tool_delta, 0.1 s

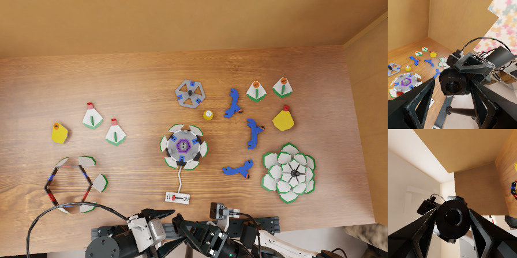R -17 654 -148, -81 -22 55, -33 94 -10, 55. L -37 646 -148, 88 40 27, 42 -36 -83, 62. Camera 1115, 1 99 12, 100 -1 0

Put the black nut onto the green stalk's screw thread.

R500500500500500500459 L500500500500500500495
